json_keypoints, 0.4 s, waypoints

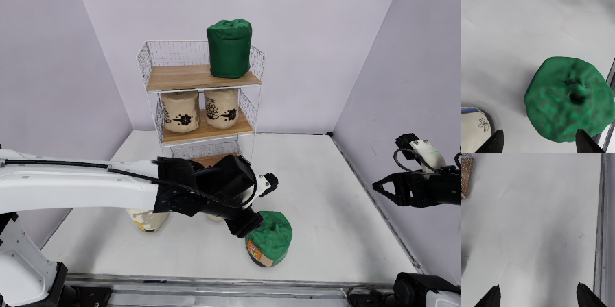R 205 -379 250, 68 16 -72, 22 -98 -1, 66. L 168 -51 167, 29 -57 -77, -89 -46 1, 64. Camera -87 6 590, 76 0 -66, 2 -100 2
{"right": {"points": [123.5, -397.2, 336.4, 195.5, -336.7, 250.5, 214.2, -420.4, 250.0]}, "left": {"points": [133.8, 17.7, 259.2, 131.1, -70.1, 167.2, 205.8, -31.4, 166.6]}}

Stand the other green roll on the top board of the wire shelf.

{"right": {"points": [123.0, -397.4, 336.7, 194.6, -336.3, 250.6, 213.8, -420.4, 250.2]}, "left": {"points": [133.3, 19.9, 258.1, 130.1, -66.6, 164.9, 205.1, -27.8, 164.6]}}
